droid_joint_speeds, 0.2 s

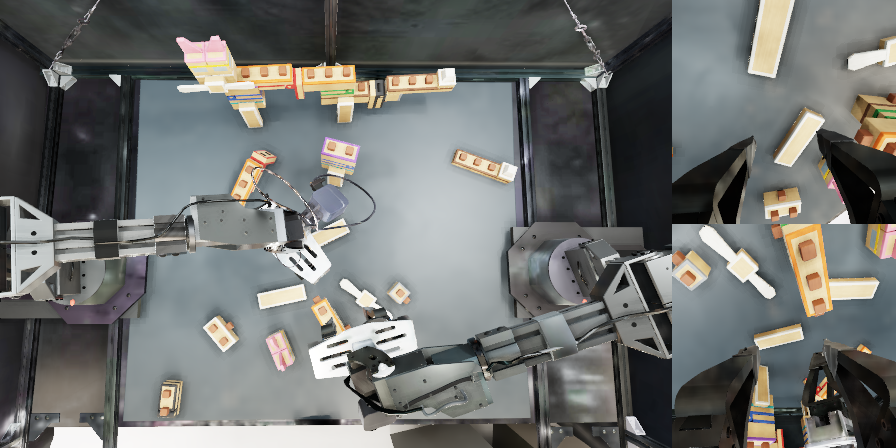R joints 19 13 -4 -17 79 -82, -76 -35 180, 22 14 -97, -25 96 8, 48. L joints 6 12 10 -4 66 -35, 28 62 108, -9 -9 -99, -71 -70 13, 48. Camera 0 0 850, 11 -2 -99, 0 -100 2

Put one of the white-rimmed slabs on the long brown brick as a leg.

[0.12, 0.11, 0.01, -0.09, -0.07, -0.05, 0.09, 0.00, 0.18, -0.13, 0.09, 0.04, 0.23, 0.08]
